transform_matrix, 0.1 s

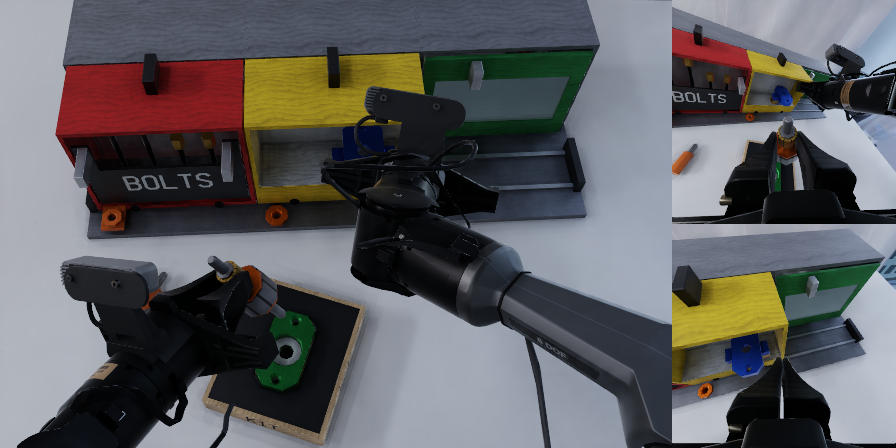R 398 -59 142, 72 -17 -67, -21 -98 3, 0. L 240 110 195, 82 -43 -39, -27 -88 40, 20. Camera -9 17 755, 48 0 -88, 1 -100 0
right matrix: 0.660 -0.206 0.723 0.398 -0.119 -0.978 -0.170 -0.059 0.742 0.026 -0.670 0.142; gripper: 0.000
left matrix: 0.509 -0.269 0.818 0.240 0.224 -0.876 -0.427 0.110 0.831 0.401 -0.386 0.195; gripper: 0.020

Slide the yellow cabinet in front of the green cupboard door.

right matrix: 0.605 -0.257 0.754 0.412 -0.140 -0.966 -0.217 -0.048 0.784 0.026 -0.620 0.134
left matrix: 0.510 -0.269 0.817 0.240 0.222 -0.876 -0.428 0.110 0.831 0.400 -0.387 0.195; gripper: 0.008
